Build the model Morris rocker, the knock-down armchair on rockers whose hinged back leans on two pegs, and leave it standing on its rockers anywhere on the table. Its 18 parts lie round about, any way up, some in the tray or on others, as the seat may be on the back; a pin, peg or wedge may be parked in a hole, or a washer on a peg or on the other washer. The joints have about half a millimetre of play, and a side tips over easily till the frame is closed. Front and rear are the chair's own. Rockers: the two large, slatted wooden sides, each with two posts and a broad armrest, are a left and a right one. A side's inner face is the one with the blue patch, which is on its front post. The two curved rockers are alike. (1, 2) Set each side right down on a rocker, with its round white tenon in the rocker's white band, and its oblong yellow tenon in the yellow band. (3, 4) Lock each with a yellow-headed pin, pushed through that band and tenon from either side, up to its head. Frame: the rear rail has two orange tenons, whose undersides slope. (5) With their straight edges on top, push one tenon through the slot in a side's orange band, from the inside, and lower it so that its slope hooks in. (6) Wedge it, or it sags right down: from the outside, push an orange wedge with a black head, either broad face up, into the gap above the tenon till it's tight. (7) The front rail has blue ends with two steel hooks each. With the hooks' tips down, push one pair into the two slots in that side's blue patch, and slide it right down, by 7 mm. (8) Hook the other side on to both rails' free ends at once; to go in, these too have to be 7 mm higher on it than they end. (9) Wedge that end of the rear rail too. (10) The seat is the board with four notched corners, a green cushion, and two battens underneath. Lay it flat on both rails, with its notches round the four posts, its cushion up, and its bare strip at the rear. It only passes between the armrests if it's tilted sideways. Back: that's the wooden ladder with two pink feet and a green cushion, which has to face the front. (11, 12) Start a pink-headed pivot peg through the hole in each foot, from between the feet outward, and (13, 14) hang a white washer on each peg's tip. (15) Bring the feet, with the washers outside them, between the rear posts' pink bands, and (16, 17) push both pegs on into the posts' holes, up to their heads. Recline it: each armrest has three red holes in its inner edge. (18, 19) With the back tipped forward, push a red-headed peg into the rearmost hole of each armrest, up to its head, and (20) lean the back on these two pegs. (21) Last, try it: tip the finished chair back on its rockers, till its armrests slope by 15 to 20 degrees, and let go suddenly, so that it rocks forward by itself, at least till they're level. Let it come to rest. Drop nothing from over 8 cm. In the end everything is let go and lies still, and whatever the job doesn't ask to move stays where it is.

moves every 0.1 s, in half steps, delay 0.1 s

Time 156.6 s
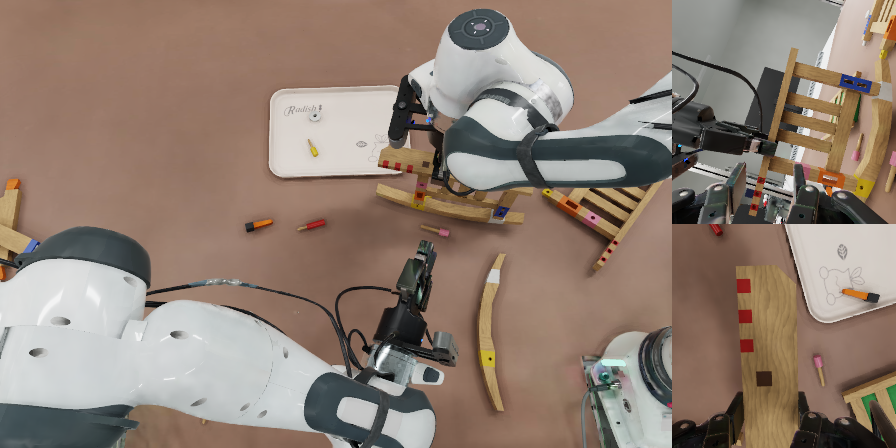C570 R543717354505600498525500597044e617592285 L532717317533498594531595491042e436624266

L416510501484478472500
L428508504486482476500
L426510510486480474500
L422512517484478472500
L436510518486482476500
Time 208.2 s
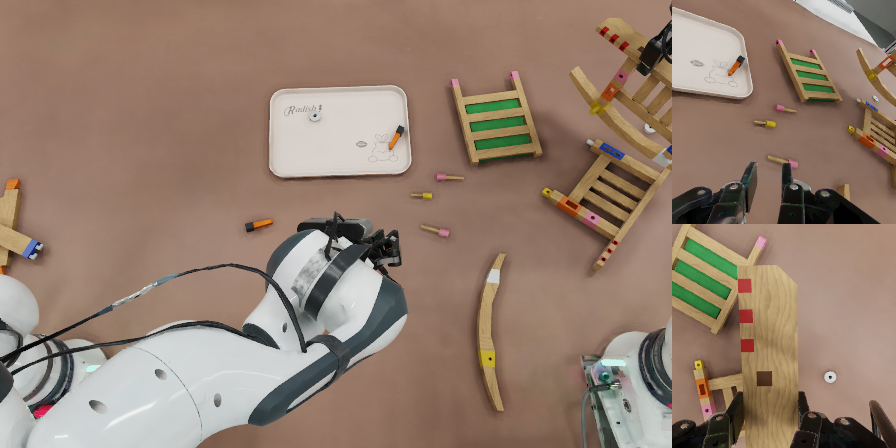C570 R639698396501600498579500561044e633590284 L520725326553559561583449478021e423617238

R590492549496510498490
R582492545496508498490
R586496549496508496490
R588498549496510496490
R578496545496508498490
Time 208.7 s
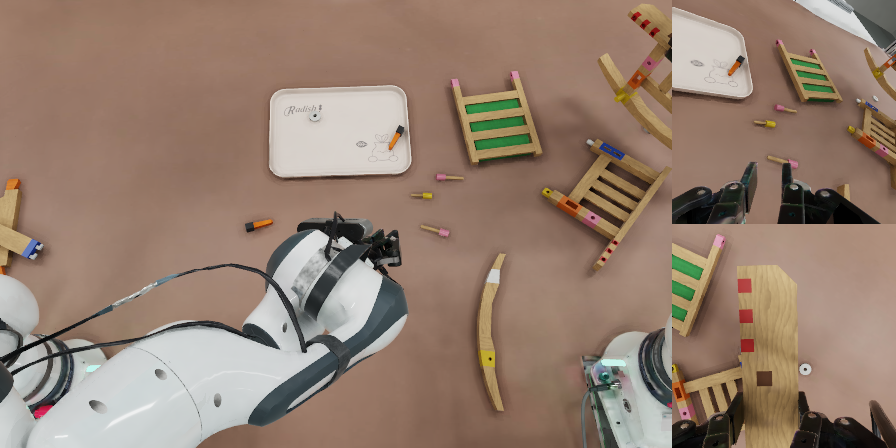C570 R653699402501600497584501554044e636592291 L520725326553559561583449478021e423617238

R584498547496508498490
R588498549496510498490
R580498545496508498490
R584500547496510498490
R586504549496510500490
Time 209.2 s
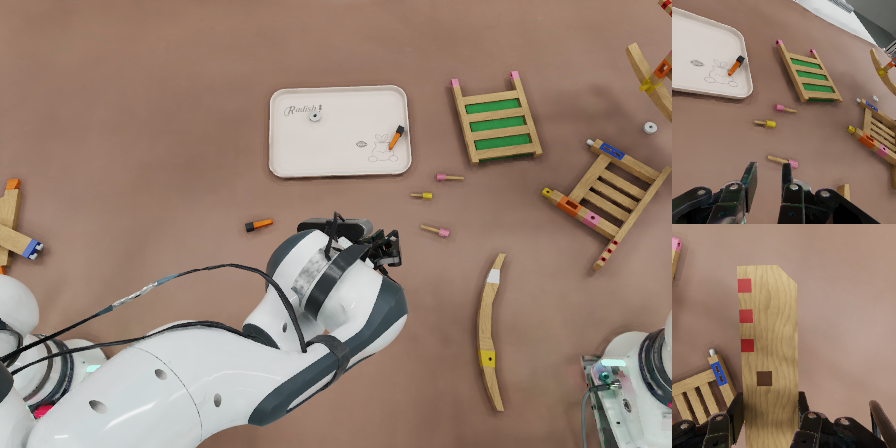C570 R667700408502600497589500546044e639595299 L520725326553559561583449478021e423617238

R576502546498508500490
R580510549498510500490
R576514548498510502490
R564512542498508502490
R554520540498508504490
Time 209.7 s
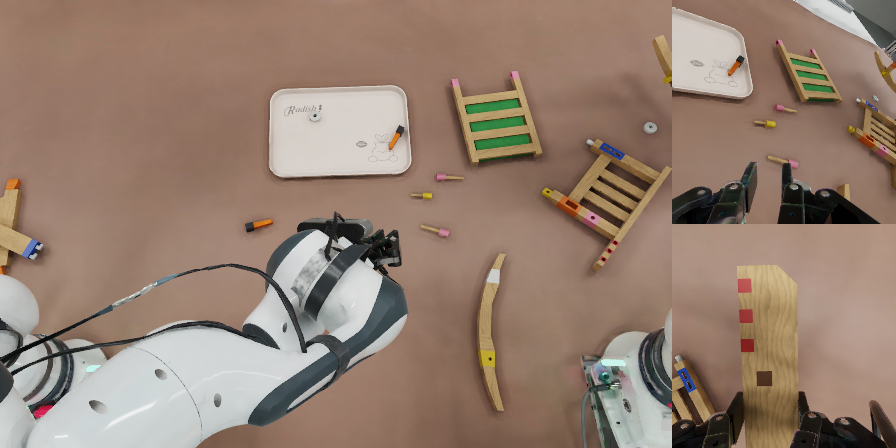C570 R682704414503600497592498539044e643599308 L520725326553559561583449477021e423617238

R542524536498506504490
R530522532498504506490
R518524526
R508520522
R504518518
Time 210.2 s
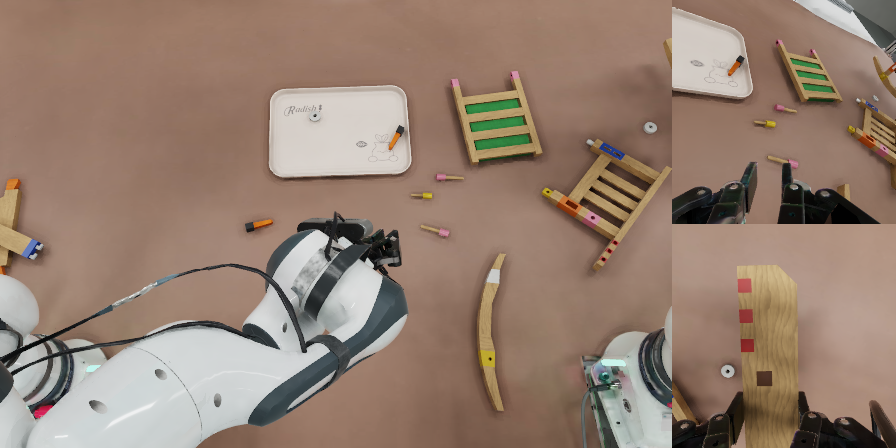C570 R688710417503600495593499536044e646603314 L520725326553559561583449477021e424617238

R502514518
R502508520
R502508520
R502510520504500504490
R502512520504500504490
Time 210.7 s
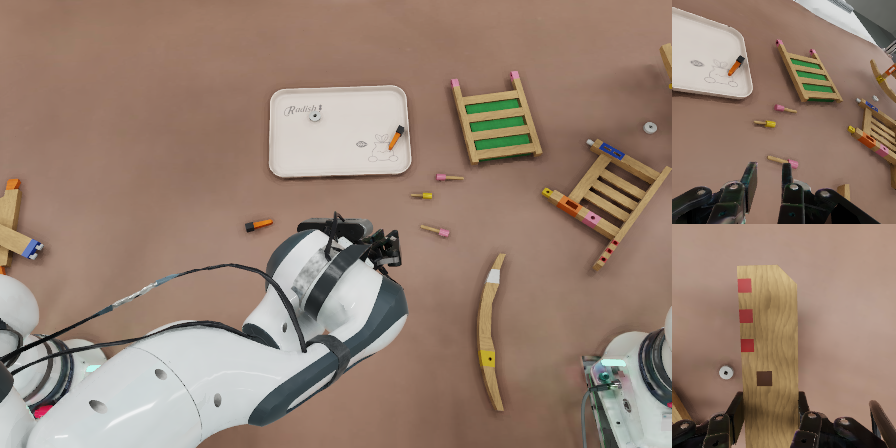C570 R688713417503600494593500536044e646604315 L520725326553559561583449477021e424617238

R502510518
R500504518
R500500516504498504490
R500496516504498504490
R500494516504498504490
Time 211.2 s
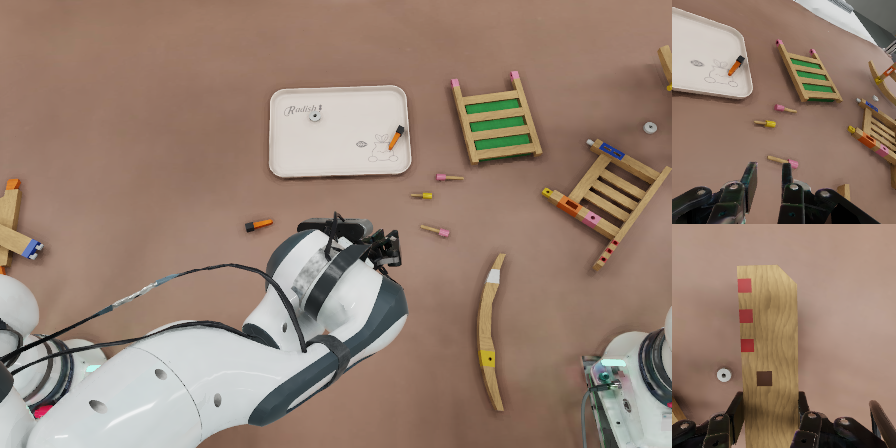C570 R688715417503600493593500536044e646605316 L520725326553559561583449477021e424617238

R500494516504498504490
R502496514
R504498512
R504500508
R502502504
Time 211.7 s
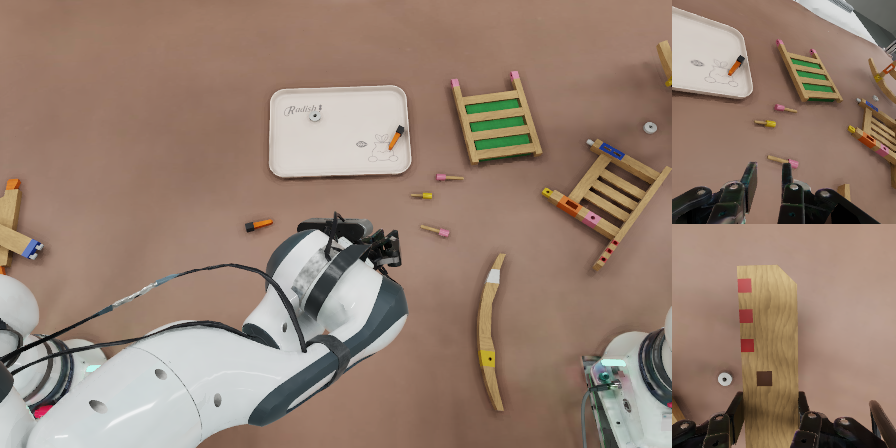C570 R688714419501600495593501536044e647605316 L520725326553559561583449478021e424617238

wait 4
R498498498
R498498498
R498498498
R498498498
R498498498
R498500498
R498502498
R498504498
R498508498
R498510498
R498514498
R498516498
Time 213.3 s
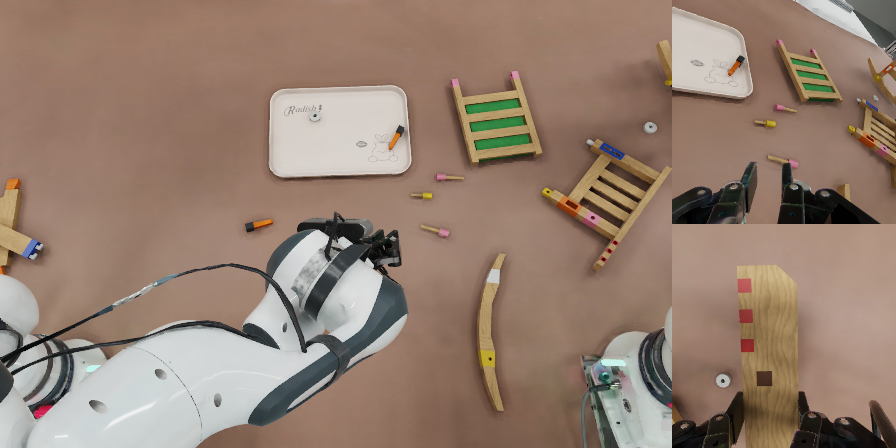C570 R688714419501600495593501536044e647606317 L520725326553559561583449478021e424617238

R500518500
R500516500
R500514500
R500512502
R500510502
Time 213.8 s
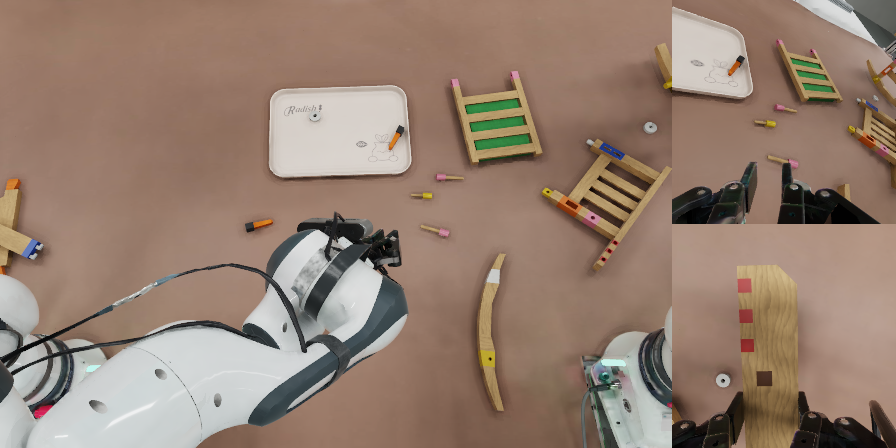C570 R688716419501600494593501536044e647606318 L520725326553559561583449478021e424617238

R500508502
R500508502
R500508502
R500508502
R500506500
R498504498
R498504498
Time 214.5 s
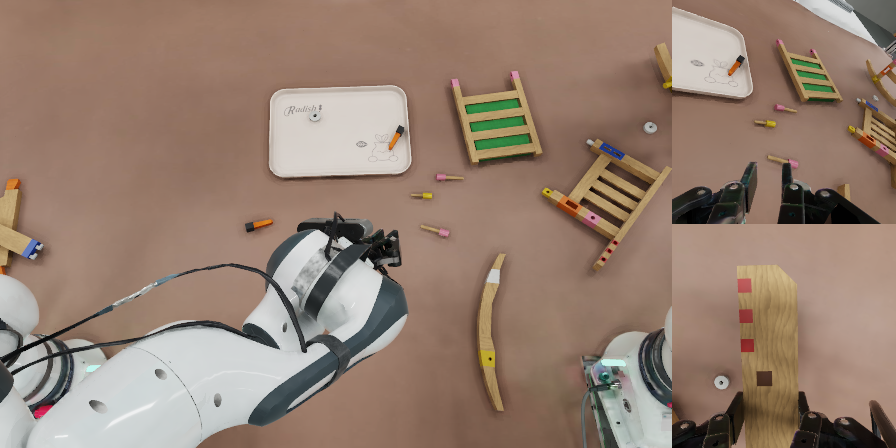C570 R688717420501600495593501536044e647606318 L520725326553559561583449478021e424617238

R498504498
R498504498
hold
hold
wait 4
R498500498500500500514
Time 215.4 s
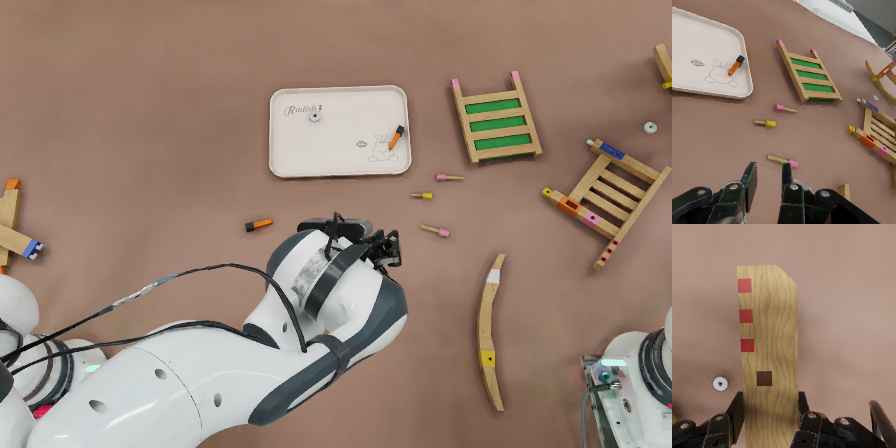C570 R688717420501600495593501536044e647606318 L520725326553559561583449478021e424617238

R498500498500500500513
R498500498500500500513
R498500498500500500510
hold
hold
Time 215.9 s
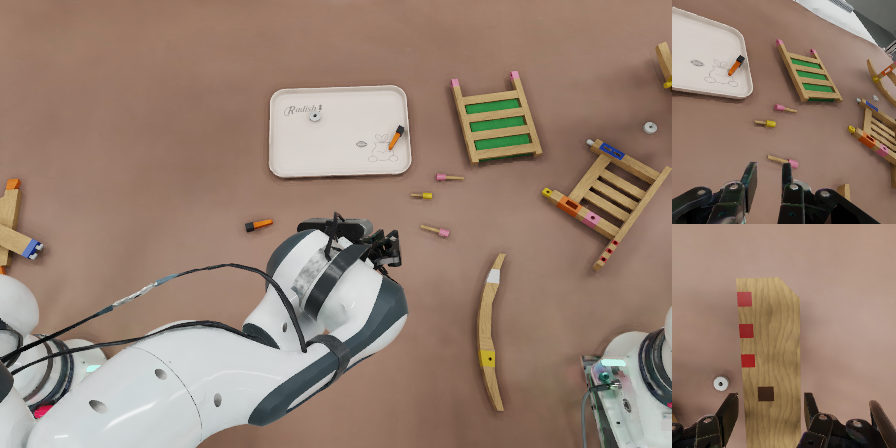C570 R688718419501600495593501536056e647606318 L520725326553559561583449478021e424617238

R500496498
R500496498
R500496498
R500496498
R500496498
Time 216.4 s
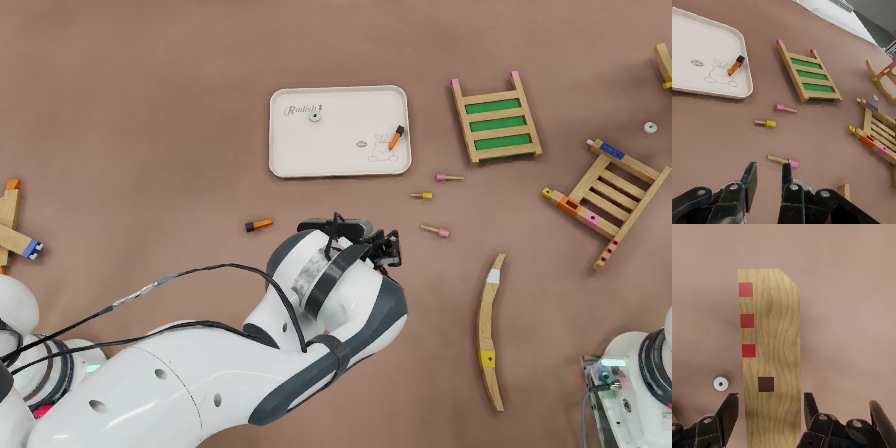C570 R688718419501600495593501536056e647606318 L520725326553559561583449478021e424617238

hold
hold
hold
hold
hold
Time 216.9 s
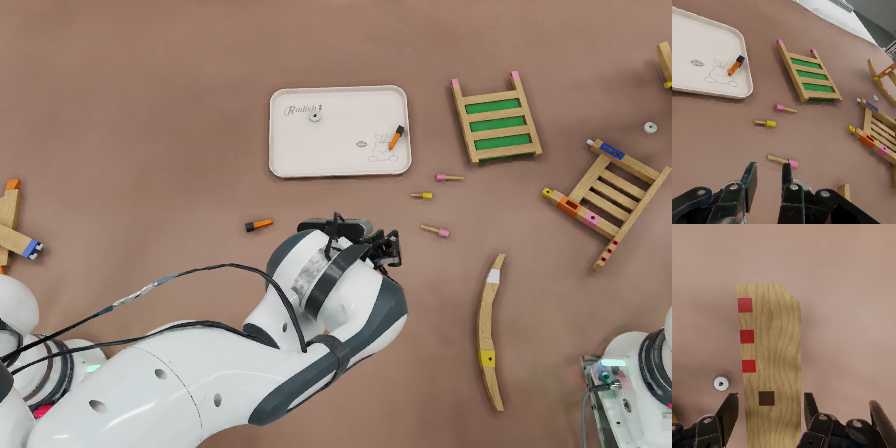C570 R688717419501600496593501536056e647606318 L520725326553559561583449478021e424617238

hold
hold
hold
hold
hold
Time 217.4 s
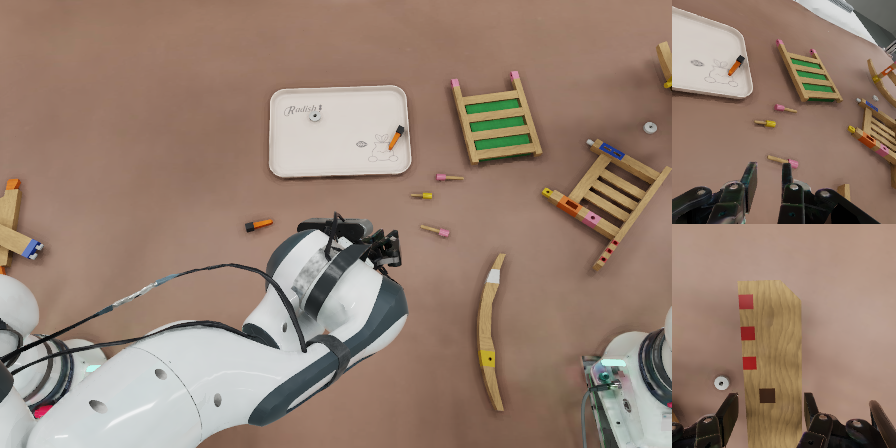C570 R688717419501600496593501536056e647606318 L520725326553559561583449478021e424617238

hold
hold
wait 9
R502498500500500500524
R502496500500500500524
R502492500500500500523
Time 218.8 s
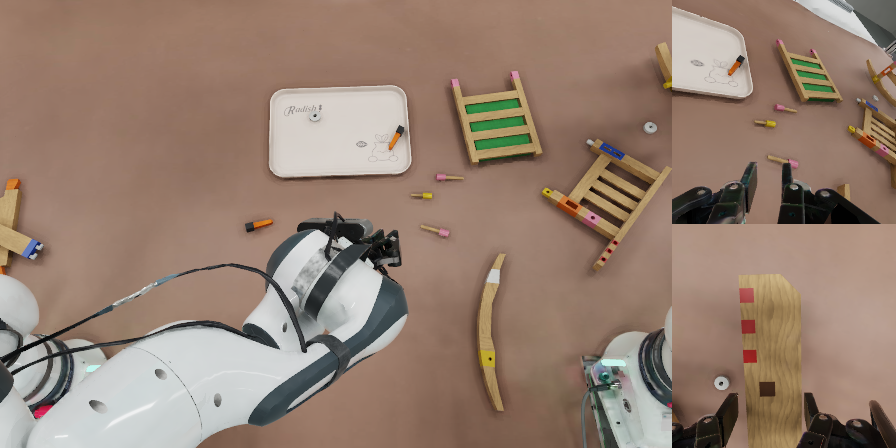C570 R688717419501600496593501536068e647606318 L520725326553559561583449478021e424617238

R502486500500500500512
R500480500
R500476500
R500466500
R500458500
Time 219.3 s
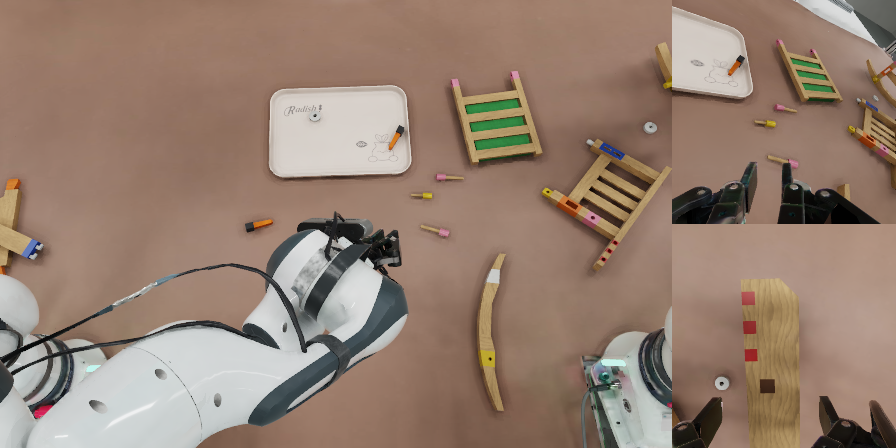C570 R688714420501600497593500536080e647605316 L520725326553559561583449478021e424617238

R500446500
R502438504
R502440506
R504446506
R504466506
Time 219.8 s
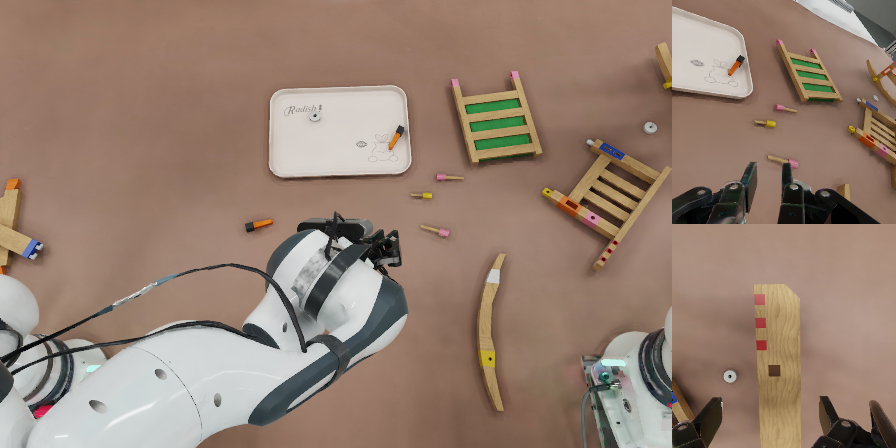C570 R687704419501600497593501537080e646603314 L520725326553559561583449478021e424617238

R506482506
R506494506
R506498504
R506500506
R506500506
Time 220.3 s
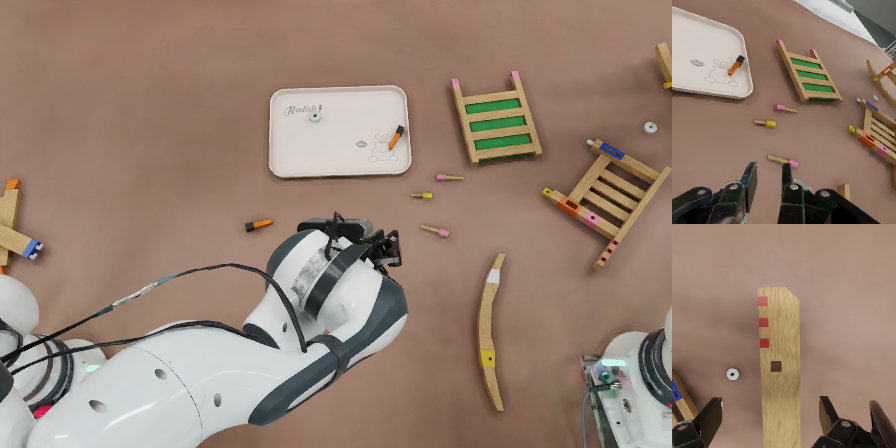C570 R687702419500600497593501537080e646602313 L520725326553559561583449478021e424617238

R508500506
R508502508
R508504508
R508508508
R508508504
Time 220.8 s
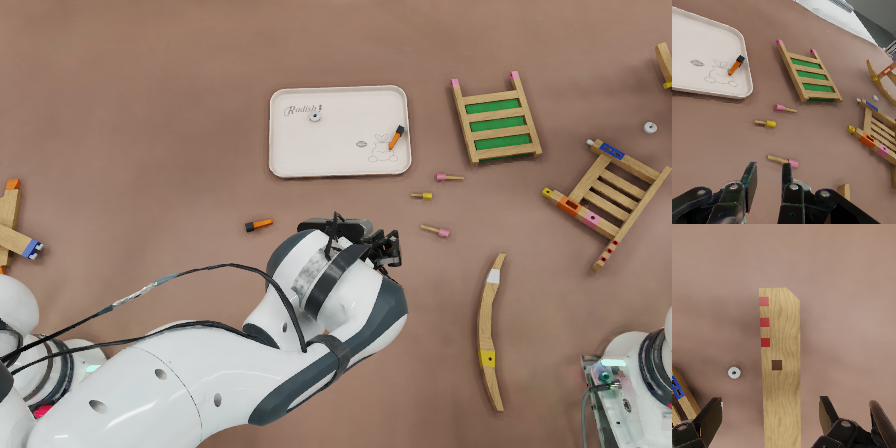C570 R687701420500600496593501537080e646603313 L520725326553559561583449478021e424617238

R506506502
R504500500
R502496498
R500496498
R500496496
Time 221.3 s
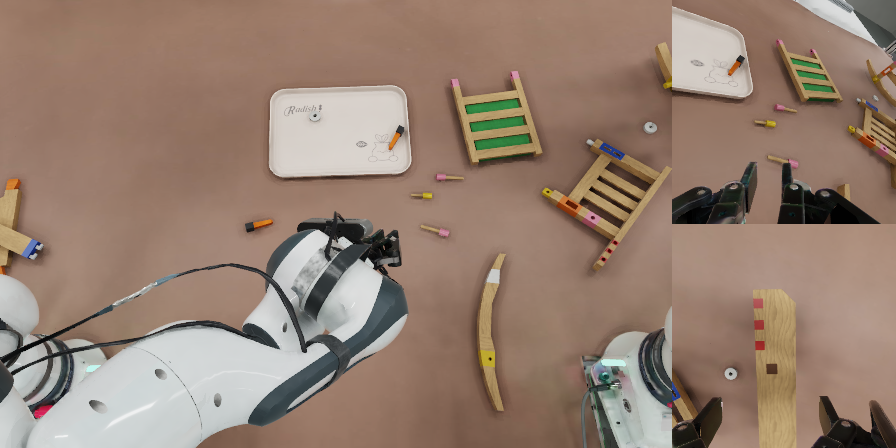C570 R688702420501600496593501537080e646604315 L520725326553559561583449478021e424617238

R498498496
R498498496
R498498496
R498498496
R498498496
R498498496
R482504480498502500500 L502506504496494496500
R466510464 L502514508492488492500
R446518446498506500500 L502522514486482488500
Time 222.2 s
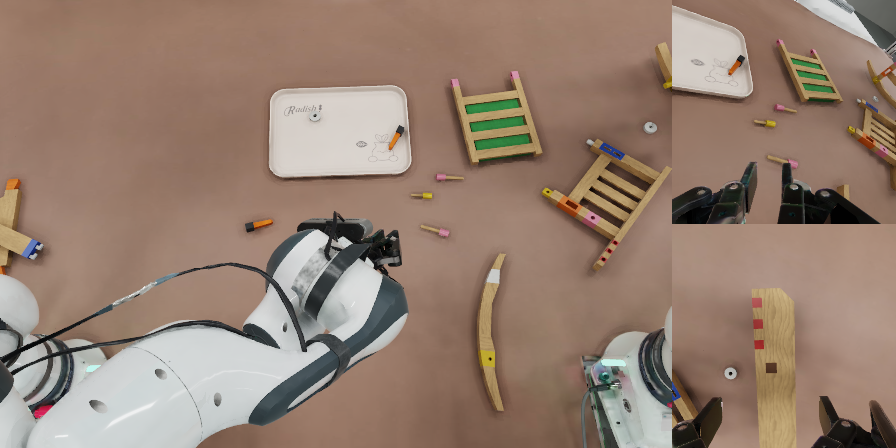C570 R688703420501600495593501535080e646603314 L520725326552559561583448480021e424618239

R428522430498506500500 L502528518482480486500
R424520428500506498500 L504528518482478484500
R422520423502506498500 L506526520480476480500
R423522421502506498500 L508522518480474478500
R423524419502508500500 L510522516480474478500
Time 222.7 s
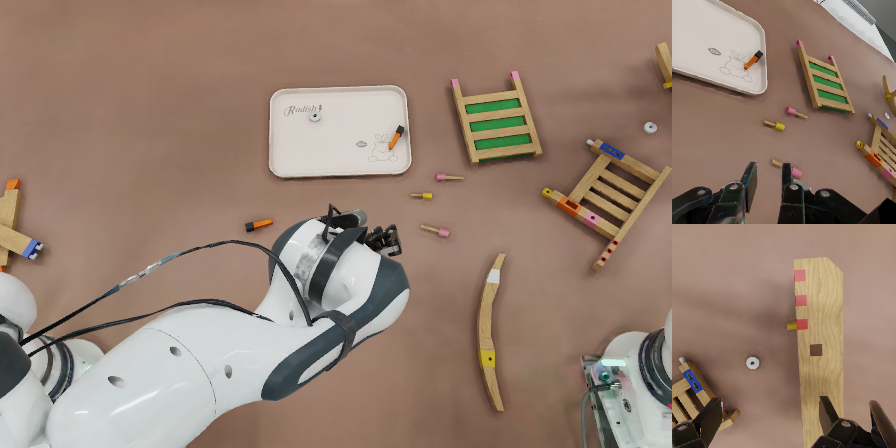C570 R676707409501600490595502531080e642599307 L520730330549561562580440496021e427618242

R423524417502508500500 L510518516480474478500
R423524419504508498500 L510518518480472476500
R423524419504506498500 L508518518480472476500
R423524419504506498473 L508516518480472478500
R423524419504506498473 L508514518482472478500
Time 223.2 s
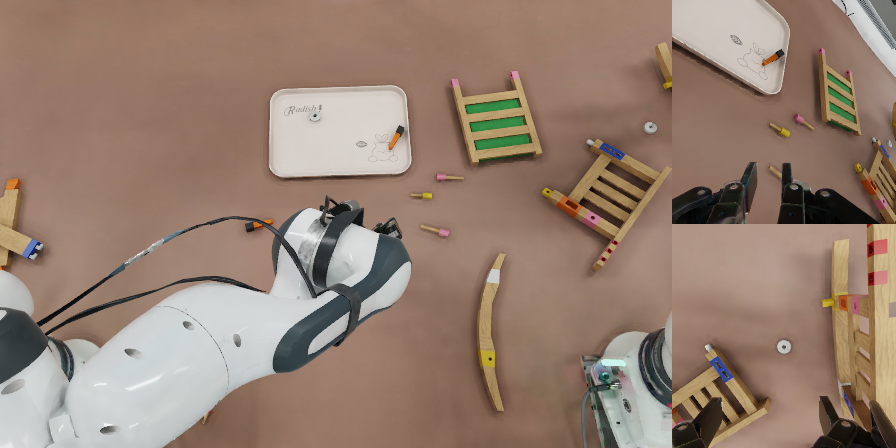C570 R663712396501599488597503526080e638594298 L520732334546563562571432516021e429619246

R425524422504508498473 L506512518482472478500
R425522422504508498487 L506512518482472478500
R425522422504508498500 L504514518482470478500
R427522422504508498500 L504512520482470478500
R427522422504508500500 L502510522482470478500e512512508
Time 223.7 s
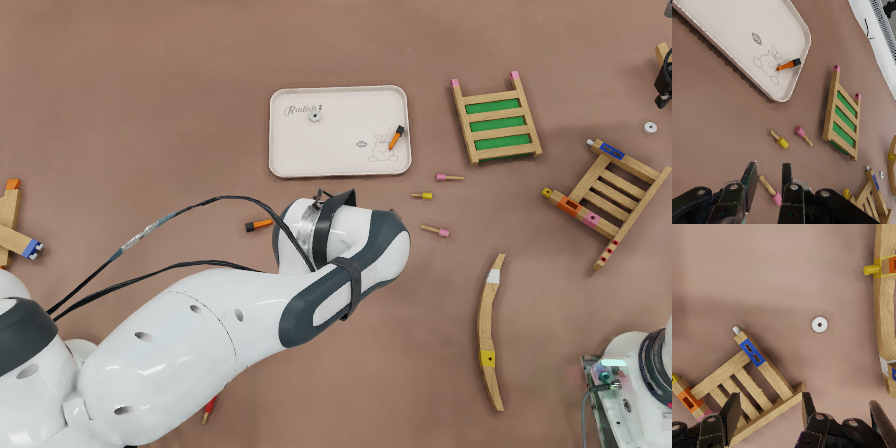C570 R650717383501599485598503520053e636591289 L521733338543564563558426535021e431620249

R427522422504508500500 L502506524484470480500
R426522424504508500500 L500504524484470480500
R424520424506508500500 L498502526484472482500
R422520423506508500500 L492502526486472482500
R422520423506508502500 L488500526486472484500
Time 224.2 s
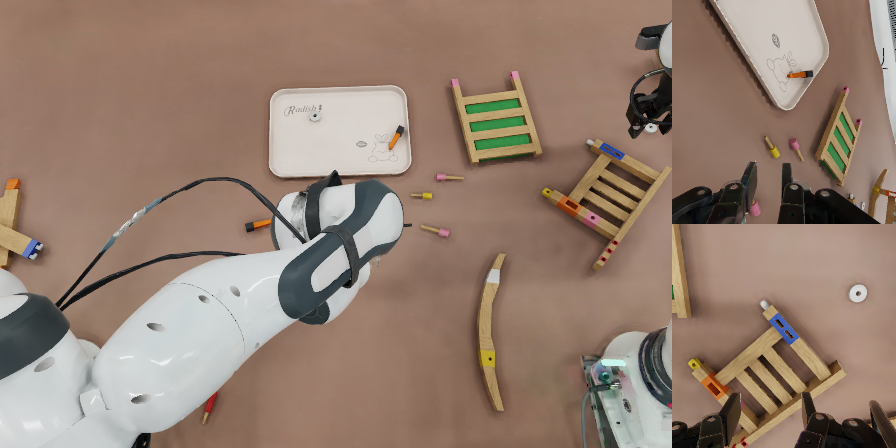C570 R638722370501598483599501516053e633590281 L523733343540565565540424552021e433622251

R420520423506510502500 L484500524484472484500e488476536
R420520423506510504500 L480500522484472484500
R418520425506510504500 L478496520484470484500
R414520425506512506500 L480488518484470484500
R414520425506512506500 L480482516484470484500
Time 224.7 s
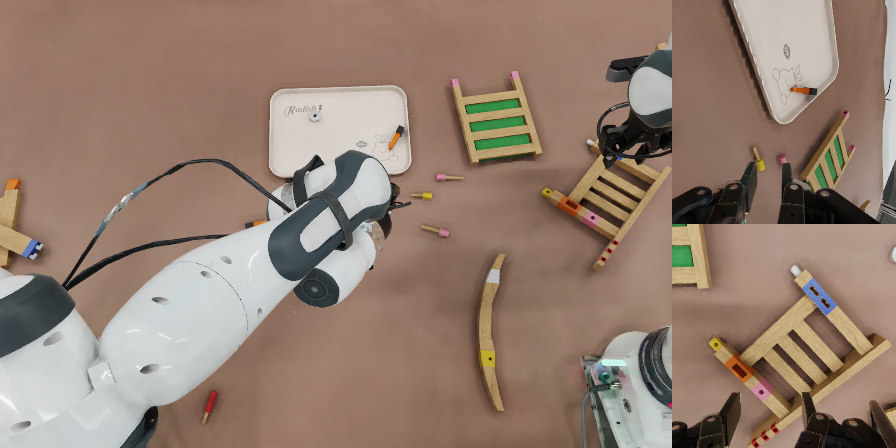C570 R626726357503598481599499512053e632589274 L523732349537566566521426563021e433621256

R414520425504512506500 L478480514484470484500
R416520423504512506500 L474480514484468486516
R416520423504512508500 L470482512484468486516
R418520425506514508500 L468484510484468486516
R418520425506514506500 L466482510484470486505
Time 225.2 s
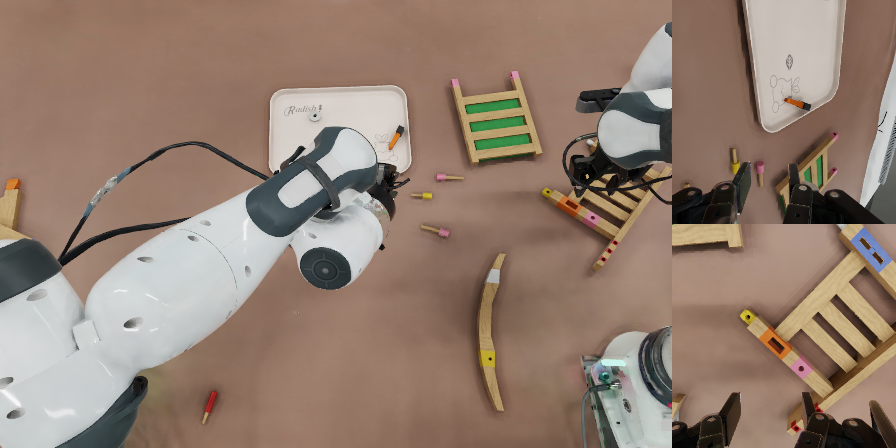C570 R613731344502598478600499507053e631589269 L523729355533568566500430571037e431617262

R420520425506514506500 L466482510484468486500
R420520425506512506500 L464484508482468486500
R422520425506512506500 L464482508482468486500
R424520426504512506500 L464482506482468488500
R426520428504514506500 L462480506482468488500
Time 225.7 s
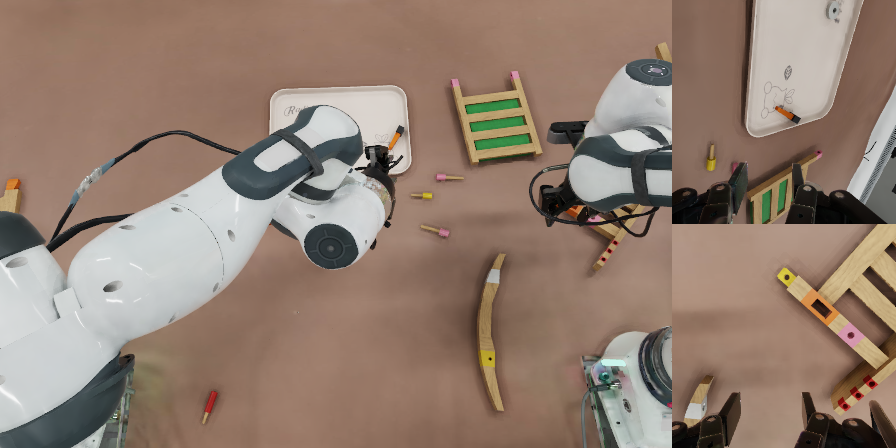C570 R599736331501597477600499501053e630589266 L521725361528570566479437575037e428614267

R426520428504514506500 L462480504482468488500
R426520428504514506500 L462478504482468488500
R428522428504514504500 L462478502482468488500
R428522430504512504500 L462478502482468488500
R428526430504512504500 L462476500482468488500
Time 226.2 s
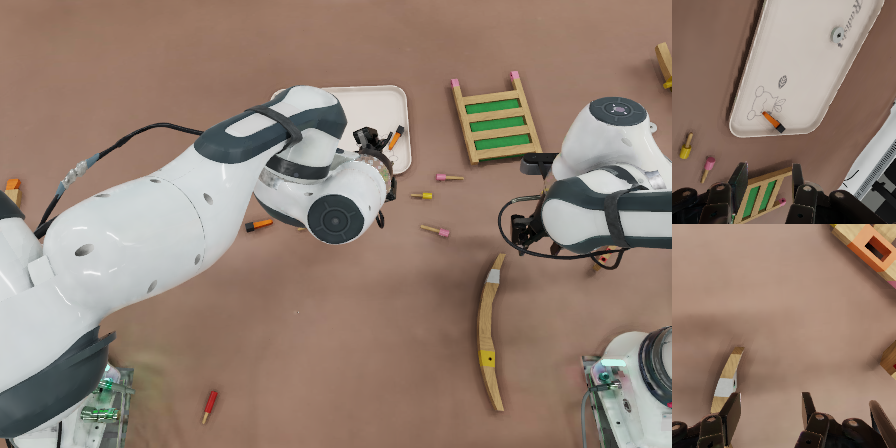C570 R586740318500597475600499496053e629589264 L518720367523573565458447574037e424610272

R428528430502514504500 L462476500482468488500
R428532430502514504500 L462474500482468486500
R428536430500514504500 L462474500482466486500
R434536436498512504500 L464476498482468486500
R440536440498512504500 L460470498480462484500e450466526
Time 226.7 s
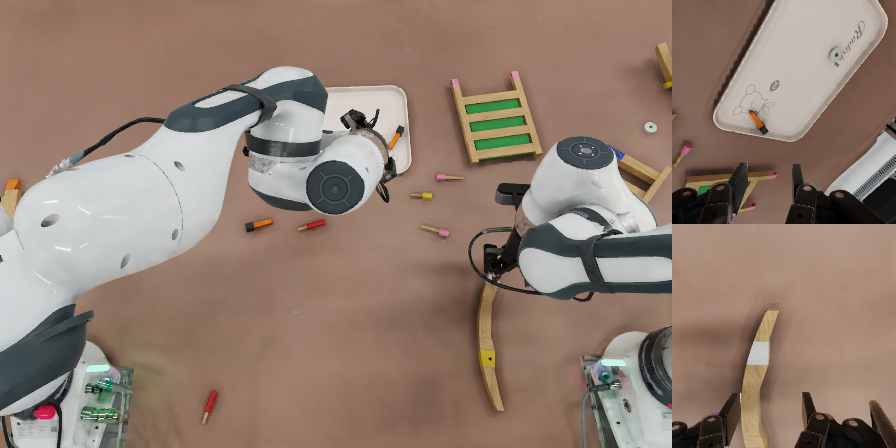C570 R573743305499597476600499491053e627589265 L514714372519576562441458569037e420607275

R442534446498512504500 L458466500478458482500
R454526464498512504500 L456456502476452480500
R466518480500510504500 L456448506476452478500
R476510494500508504500 L456446504476450478500
R482508500500508504500 L456446500476450478500
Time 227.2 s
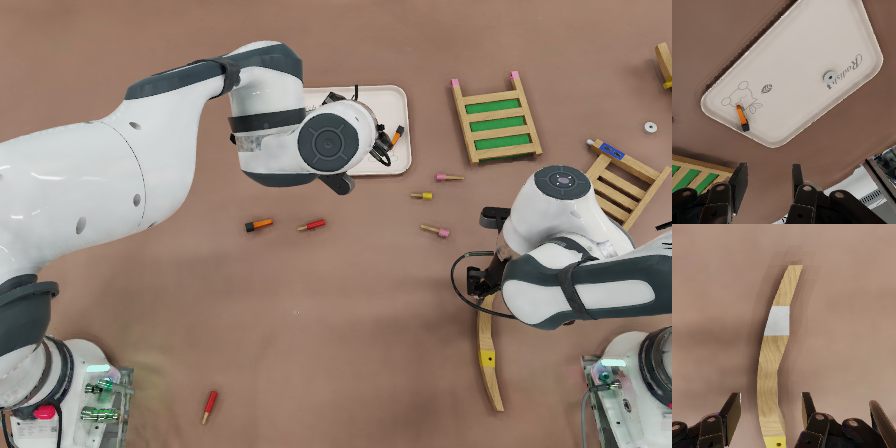C570 R568746298498597474599499488053e624589268 L507707378514581557420476555037e413603279

R484506500500506504500 L458448496476450478500
R484506500500506504500 L458448492476450478500
R486506500500504504500 L458448488474450478500
R490506498 L458446486474452478500
R496504498 L458444482474452480500
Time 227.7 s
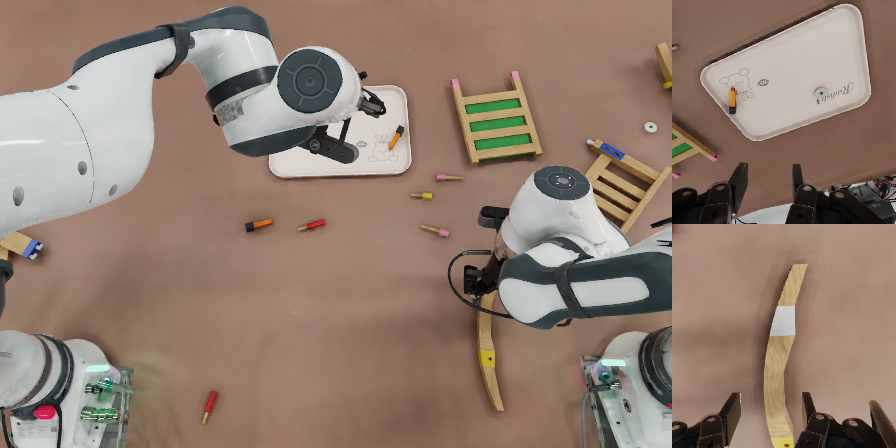C570 R566747298496597475599500485053e623590269 L500697382512586549405495532037e405599281

L458444478474452480500
L458444474472450480500
L458444470472450480500
L460444466470452480500
L460444464470452480500
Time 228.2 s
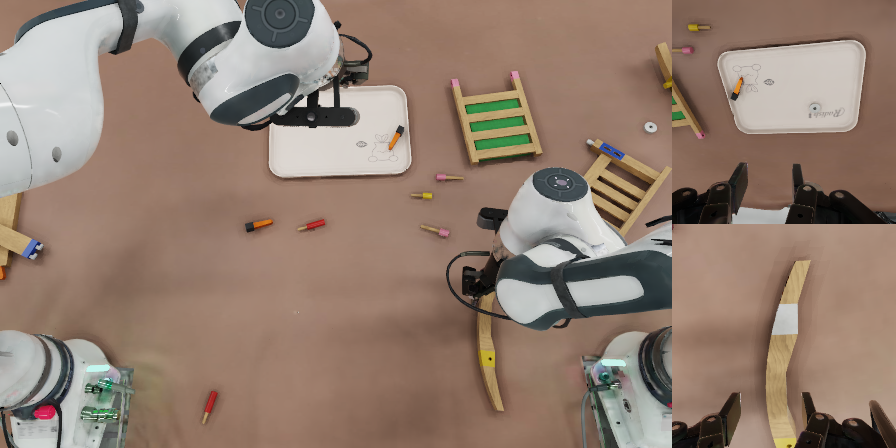C570 R566747298496597474599500485053e622590270 L493686382513591539401512504037e397595282

L462448460470452482500
L466452456472456484500
L472464458476464488500
L478472458478468490500
L482478458480472494500
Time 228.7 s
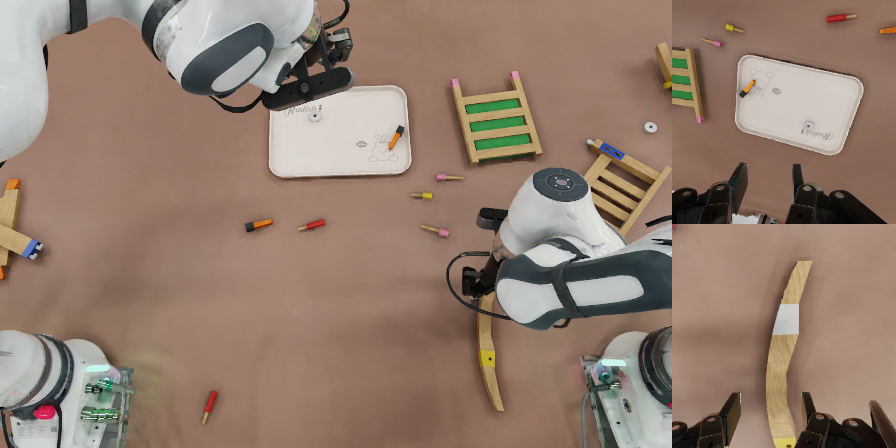C570 R566747298496597474599501486053e622590270 L489677379516594530405523479037e390593282

L484482460482474494500
L486482462484478496500
L486486464486482498500
L486486464486482498500
L486486464484480498500
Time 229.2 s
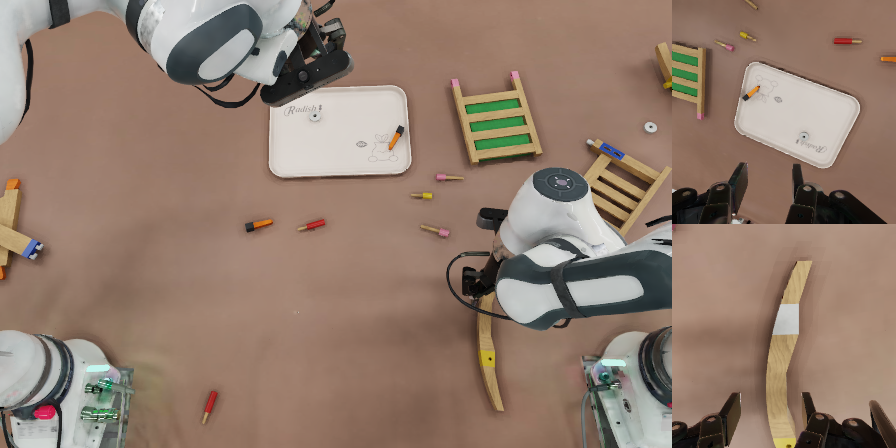C570 R566747298496597474599501486053e622590270 L487675376518595525409526468037e386592282

L486484462484480496500
L488488466486484498500
L488492470490488500500
Re498500488 L490496472492492502500
Re498500488 L490498474492492504500
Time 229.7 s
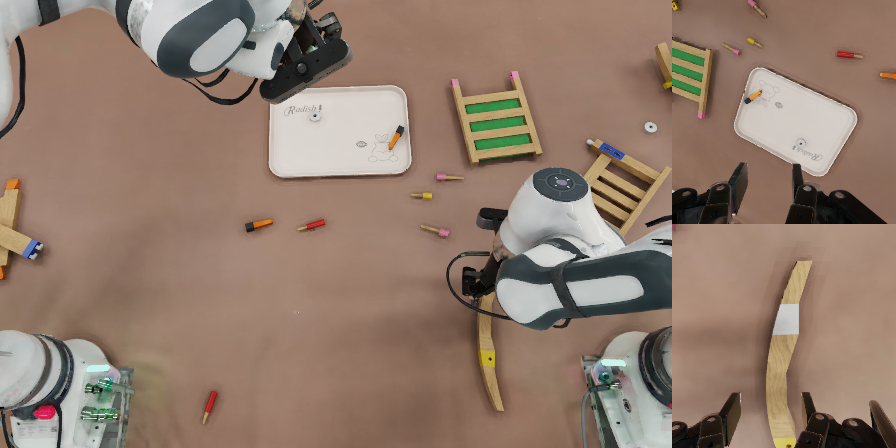C570 R566747298496597474599501485053e622590269 L487673375520596522412527462037e385592282

L490500474492492504500
R502496502 L492500474494492504500
L494498478496496502500
R500496498 L498496480
R500498496 L500496486
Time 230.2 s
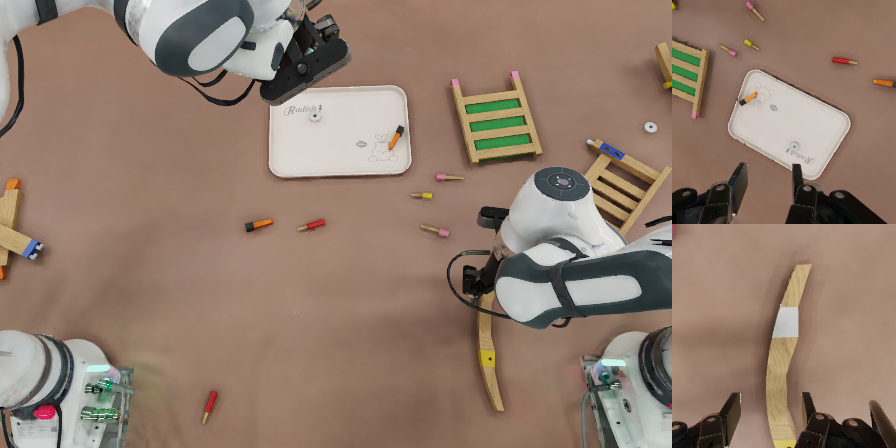C570 R566747299495597475599501485053e622590269 L486673373518596520413525458037e384592282

R500498496 L498500492
R502500496 L498502498
L496504502
L496504502
L496504502
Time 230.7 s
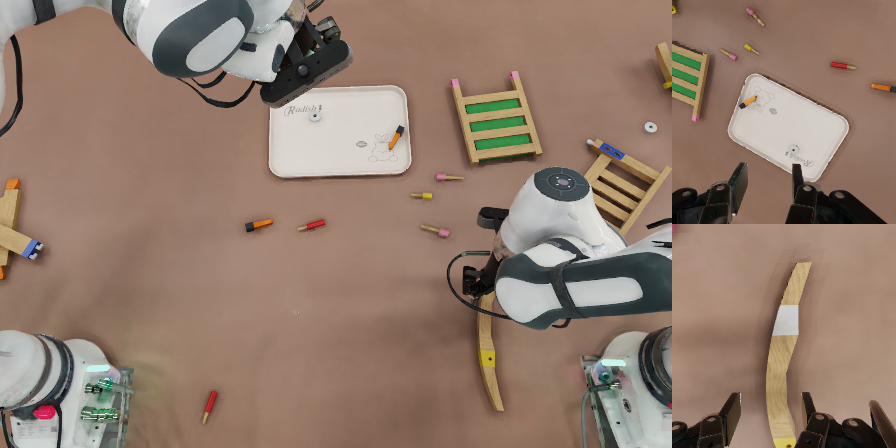C570 R566747298496597475599501486053e622590268 L486672372518596520413525458037e383592282

L498504500
hold
hold
hold
hold
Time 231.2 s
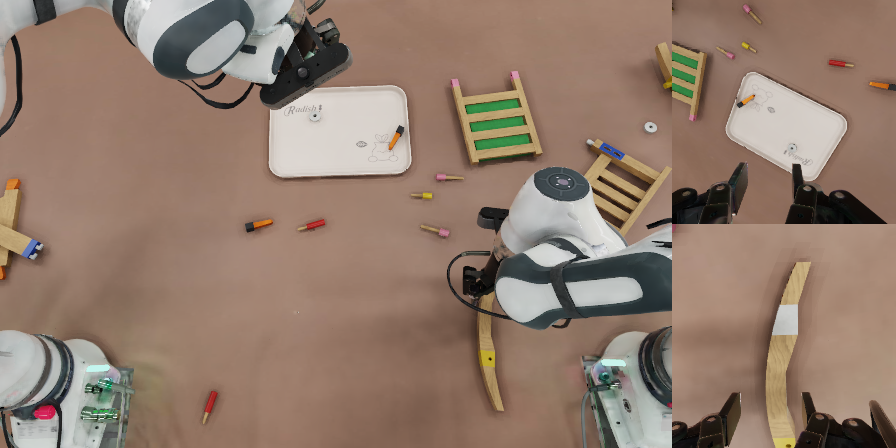C570 R566747298496597475599501486053e622590268 L486673372517597520412524458037e383591282

hold
R500506498
R500512498
R498520496
R498530494
R498540492
R500548490
R500554488
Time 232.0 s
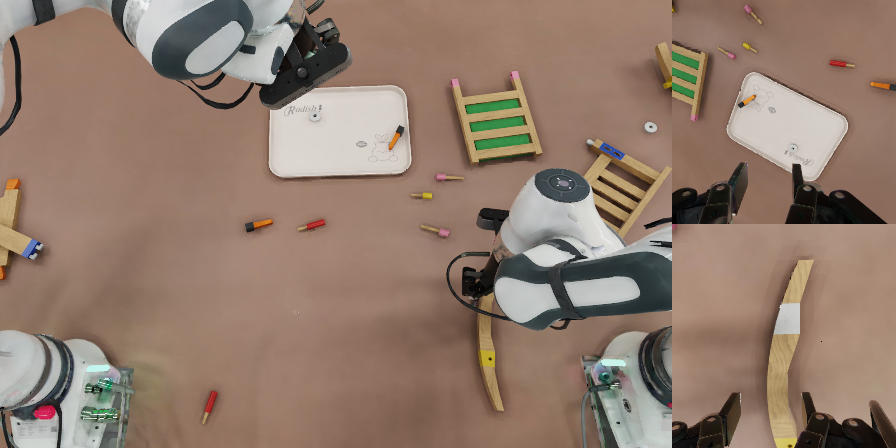C570 R566748298495597475599502485053e621590270 L486673372518596520412525459037e383591282

R500552488
R500548488
R496544490
R494540490
R492536490
